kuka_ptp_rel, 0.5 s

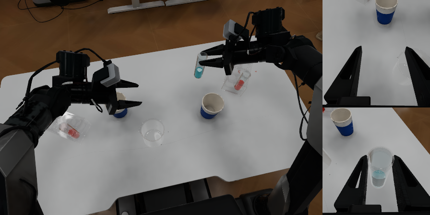R joints 2 113 -99 28 54 -40, 440 -188 237, 37 83 -42, 91 -41 0, 29. L joints -22 120 -100 27 -57 45, 374 34 208, 1 -91 -42, -100 -1 0, 52. Camera 91 16 702, 42 -9 -90, -20 -98 0

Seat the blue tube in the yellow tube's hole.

R: PTP_REL {A1 -8.02, A2 0.66, A3 0.38, A4 -3.90, A5 -2.27, A6 3.79}
R: GRIP(0.0)
L: PTP_REL {A1 1.72, A2 -0.59, A3 -0.23, A4 2.93, A5 -1.15, A6 2.45}
L: GRIP(52.7)
